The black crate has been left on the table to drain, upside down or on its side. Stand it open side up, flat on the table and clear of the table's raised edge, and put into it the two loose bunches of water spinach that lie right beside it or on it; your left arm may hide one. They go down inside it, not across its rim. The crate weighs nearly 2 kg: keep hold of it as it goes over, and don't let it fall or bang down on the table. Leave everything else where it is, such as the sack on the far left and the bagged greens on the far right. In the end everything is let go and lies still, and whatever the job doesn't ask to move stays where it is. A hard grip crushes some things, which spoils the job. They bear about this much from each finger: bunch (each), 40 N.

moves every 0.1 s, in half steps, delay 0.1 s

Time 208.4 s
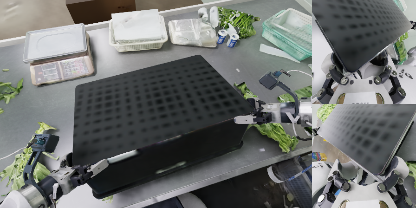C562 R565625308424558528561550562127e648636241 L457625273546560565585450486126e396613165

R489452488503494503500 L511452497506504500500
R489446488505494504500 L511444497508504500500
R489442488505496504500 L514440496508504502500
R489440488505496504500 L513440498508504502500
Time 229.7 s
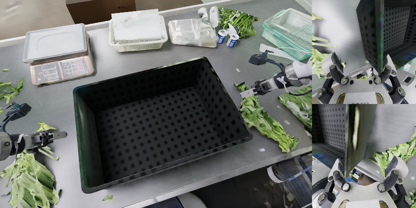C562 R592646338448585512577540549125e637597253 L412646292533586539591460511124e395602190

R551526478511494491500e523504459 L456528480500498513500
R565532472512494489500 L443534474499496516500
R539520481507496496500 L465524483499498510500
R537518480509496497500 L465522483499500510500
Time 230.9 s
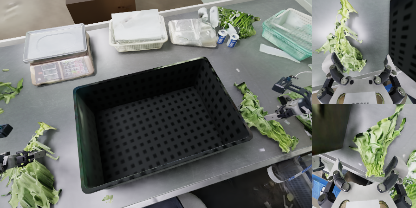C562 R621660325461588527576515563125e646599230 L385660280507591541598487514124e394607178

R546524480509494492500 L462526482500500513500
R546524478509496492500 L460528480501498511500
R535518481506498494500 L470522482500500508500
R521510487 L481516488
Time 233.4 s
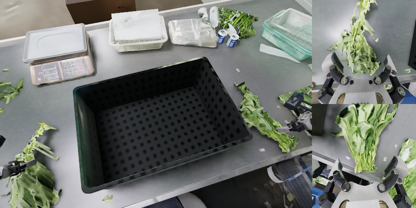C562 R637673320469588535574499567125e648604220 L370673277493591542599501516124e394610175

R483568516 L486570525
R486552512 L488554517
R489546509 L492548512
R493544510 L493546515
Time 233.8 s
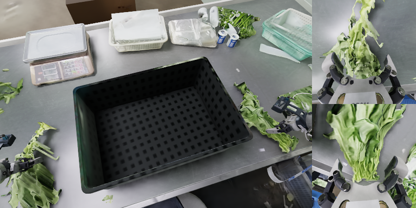C562 R634683322468588535574499568125e650608224 L368683280493591541599501516124e394610181

R492534506 L497536510
R494528505 L498530506
R496526505 L498526508
R493528502 L500528506
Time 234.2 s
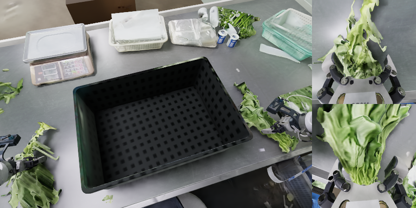C562 R633689324468588535574499568125e650610226 L367689282493591541599501516124e393610185

R495522503 L499522504
R495518503 L501518504
R498516501 L499514504
R498514501 L501512504
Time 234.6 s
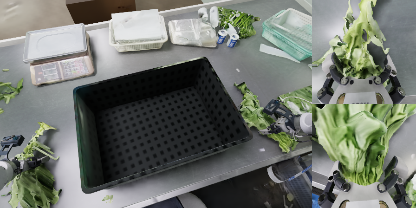C562 R632693325468588535574500568125e650612228 L367694283493591541599501516124e393611187

R498514501 L499512504
R498514501 L501512504
R498512501 L499510504
R498506499500498500493 L499504502500500500493e500510500
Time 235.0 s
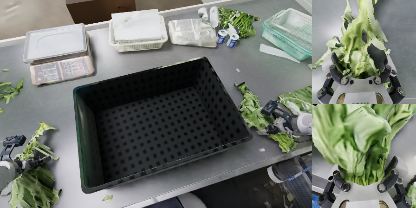C562 R632696325468588535574500568125e650613229 L367696284493591541599501516124e393611188

R500502500500498500493 L499502502500500500493e499510498
R500500500499500502486 L501498502502500501486
R498500499499500502486 L499498502502500501486
R499500498500500500486 L499498502500500500486
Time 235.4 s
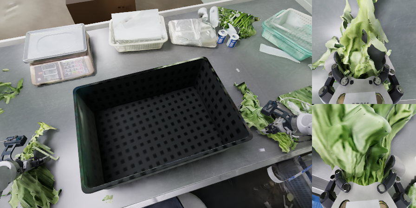C562 R632696325468588535574500568113e650613229 L367697284492591541599501516112e393612188

R499500498500500500486 L501498502500500500486
R500500500500500500486 L501498502500500500486
R502500501500500500486 L501498502500500500486
R502500501500500500486 L500500500500500500486
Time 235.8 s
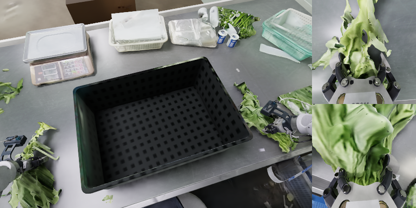C562 R632696325468588535573500568091e650613229 L367697284492591541599501516090e393612188

R500500500500500500486 L500500500500500500486
R498500499500500500486 L500500500500500500486
R498500499500500500486 L500500500500500500486
R500500500500500500486 L500500500500500500486
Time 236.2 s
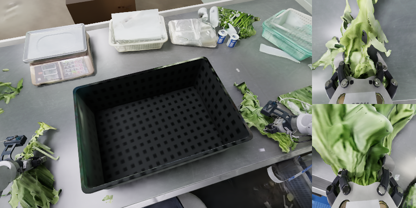C562 R632696325468588535573500568072e650613229 L367697284492591541599501516071e393612188

R502500501500500500486 L500500500500500500486
R500500500500500500486 L500500500500500500486
R500500500500500500486 L500500500500500500486
R500500500500500500486 L500500500500500500486
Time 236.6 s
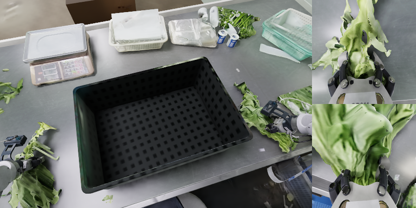C562 R632696325468588535573500568055e650613229 L367697284492591541599501516054e393612188

R500500500500500500486 L500500500500500500486
R498500499500500500486 L500500500500500500486
R500500500500500500486 L500500500500500500486
R500500500500500500486 L500500500500500500486
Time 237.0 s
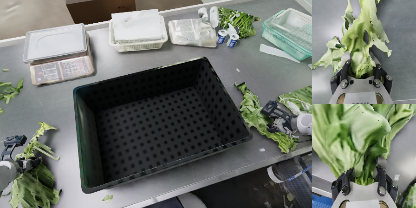C562 R632696325468588535574500568038e650613229 L367697284492591541599501516034e393612188

R500500500500500500486 L500500500500500500486
R500500500500500500486 L500500500500500500486
R500500500500500500493 L500500500500500500486
R500500500500500500493 L500500500500500500486
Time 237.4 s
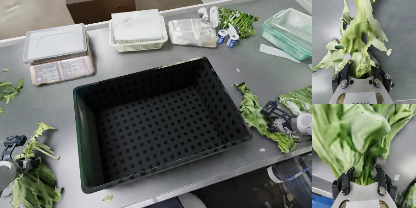C562 R632696325468588535574500568036e650613229 L367697284492591541599501516026e393612188

R500500500500500500493 L500500500500500500493
L500500500500500500493
L500500500500500500493
hold
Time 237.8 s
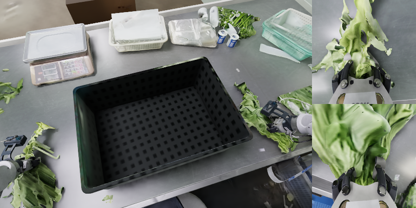C562 R632696325468588535574500568036e650613229 L367697284492591541599501516026e393612188

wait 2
R498466499 L504466501
R496432499501500502490 L508432502502500499490
R496394505507500504490 L510396509508500500490
R496380507510500503490 L512382508508500502490
R496374507508500502490 L514376510508502502490
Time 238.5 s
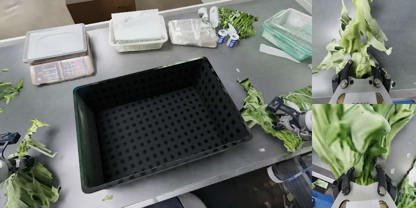C562 R631683324466588535574501568036e650609226 L368683283493591541599501516025e393610184

R494376506508500502490 L513376512508502500490
R495376509510500503490 L512376510506500500490
R496376505508500502490 L512376508506500502490
R496376505508500502490 L514376510508500502490
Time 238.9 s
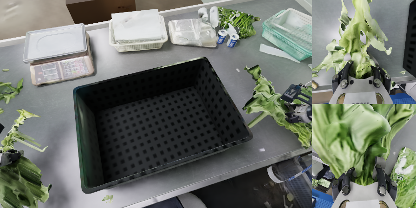C562 R629657324464585537573501568036e648604222 L371657284492590544599501516025e394607182

R498376506508500502490 L515376511508500502490e502492509
R498376506507500504490 L514376508508500502490e501490517
R496376505507500504490 L512376508508500500490
R498388506508502502490e474444503 L510390507506500500490
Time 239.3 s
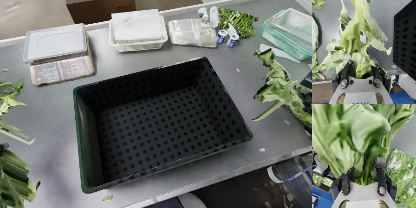C562 R628634324461583539573502568036e646597222 L374635285492588546599501516025e394604184

R499400504508502502490e468438501 L510400509506500500490
R503444503 L505442506
R503478503 L501476502
hold
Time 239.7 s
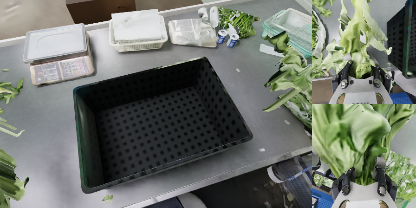C562 R628622324461582542574500568036e642590222 L376622286492587549599501516025e395601187

R499494502
R499494502
R499494502
R500494500
R500496500
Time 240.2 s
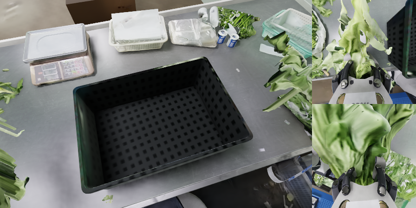C562 R628622324461582542574500568036e642590222 L376622286492587549599501516025e395601187

hold
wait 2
R480500498501496498490 L528500511500506500490
R457500495499492498490 L556500521500512500490
R466500496498494499490 L547500518499510502490
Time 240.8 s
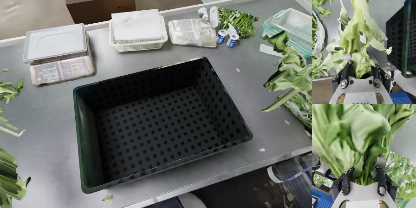C562 R626622324461582542572500569036e642590222 L379622287493587549599500514025e395601187

R468502496498494499490 L547500518499510502490
R457504495498494499490e486478498 L558500522499510502490
R445502496499490498490e484474499 L575500529499514502490
R466506496499494498490 L551502520500512500490
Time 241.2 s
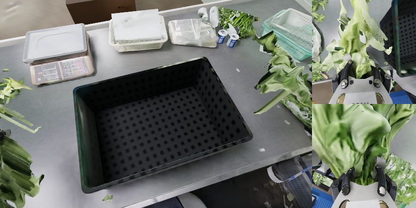C562 R618621324459582540569500572036e641588222 L389622291496587549600501507025e395600190

R466506496498494499490 L549502519498510499490e507480511
R457504495498492499490 L558502522498512501490e508476515
R445502494499490498490 L572500526499514504490
R462504495499494498490 L549500517499510502490
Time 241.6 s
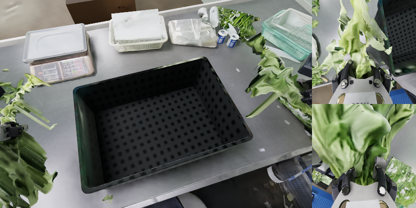C562 R610621323457582537565499576036e639585223 L401622295500588548600501499025e396597193

R464502495498494499490 L551502520500510500490
R457504497498492499490 L560500522500512500490
R447504496498490499490 L573502526498516501490
R464504495499494498490 L551502520499510502490e511476518
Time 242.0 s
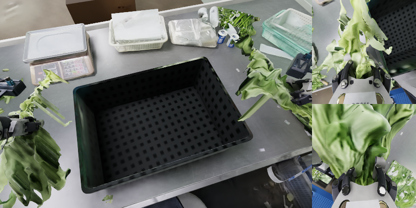C562 R601621322456583535561499579035e638584224 L412622299503588548600501492025e398594197

R464504495499494498490 L551502520500510500490e514474517
R456502495498492499490 L556500521498512501490
R445504494498490499490 L572500526498514501490
R463504497 L547500518500510500490
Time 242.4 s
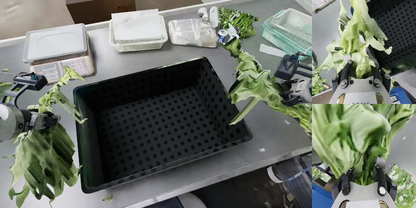C562 R592621321455583532556499583035e636582226 L425622304507588546598501482025e401590203

R464504495499494498490 L547502518500510500490
R457504495499494498490 L560502522500512500490
R447504494498492499490 L575500527499514502490e526472537
R464504495498494499490 L549500519500508500490e521474521
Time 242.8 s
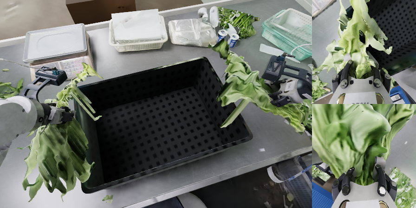C562 R583621321454584530552499585035e634580227 L437622308512588545597500474025e404587208

R464504495498494499490 L544500520499508502490
R456504495498492499490 L554502523499510502490
R447504494497490497490 L572502526499516502490
R465504498499494498490 L549500519498510499490
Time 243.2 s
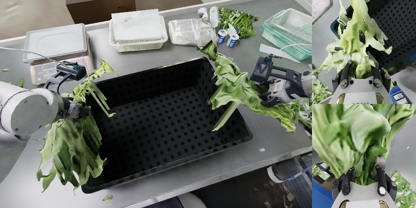C562 R576621320453584527548499588035e632578230 L446622311513589544595501469025e408584213

R465504498498494499490 L548500521498508499490
R457504495498492499490 L558500524500510500490
R447504494499492498490 L573502526500516500490
R464504495499494498490 L549500519500510500490e528482523
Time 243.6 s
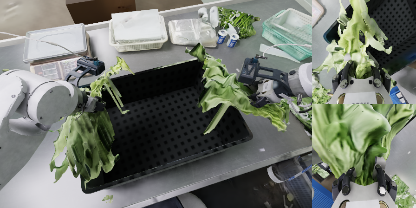C562 R567621319452585524543499590035e629575233 L459622316517589542592501460025e414581221

R460504494499492498490e489496522 L547510518500508500490e528484523
R447504494498490499490e486494527 L552518522499510502490
R447504494498492499490 L554520521498512501490
R449504497498492499490 L533542514498506499490
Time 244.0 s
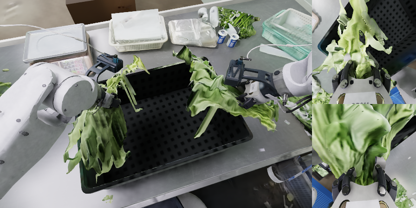C562 R559621318452585521538499592035e626573236 L468624319519589540589501455025e418580226

R445504496499490498490 L518562510500502500490
R447504496499490498490 L512572502498504501490
R449504495499492498490 L506572500
R451502496498492499490 L502574501
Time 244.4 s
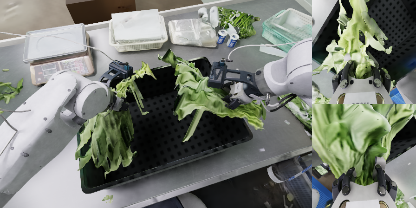C562 R548622318452586517532499595035e620570240 L472634321521589540588501452025e419583229

R449502495498492499490 L499582498496500501490
R467502498498494499490 L499558496
R473512498499494498490 L501556498
R473522500 L502566501
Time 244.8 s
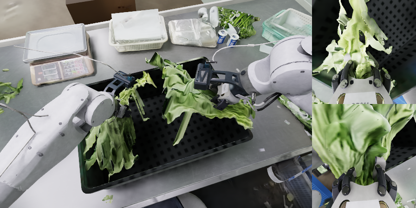C562 R539622317451586514527500596035e615568244 L472647321521590539588500452025e418587231

R467528498499494498490e488502526 L499584498e488544513
R478522497e494506521 L497558495e491536510
R488538498 L503554497
R496556499 L504562501500500500490
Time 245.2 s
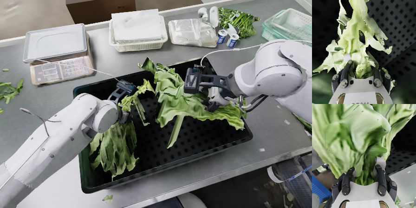C562 R534626317451586513524498597035e613568247 L472660321520590539588501452025e416594233

R499572496497500497490 L501582496
R501552498 L502558494
R502554499 L501556496
R504566501497500497490 L502562501498500501490e498540512
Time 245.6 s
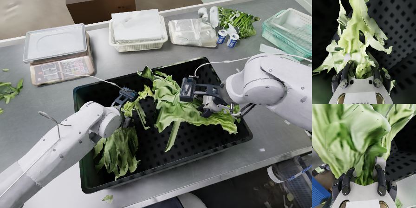C562 R533637317452587513524498597035e613570250 L472671321520590539588501453025e416599234

R505582497495500496490 L501580496e500550515
R503556497 L503550497
R503556497 L502540499
R504566501499502498490 L501542502
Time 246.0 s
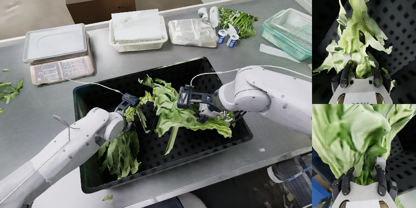C562 R533649317453587512523499597035e613572254 L472682321520591537588501453025e416605236

R507584496 L501556498
R504556495e507522525 L501538498
R504556495e508524528 L499528498
R501564498498500499490 L499524502
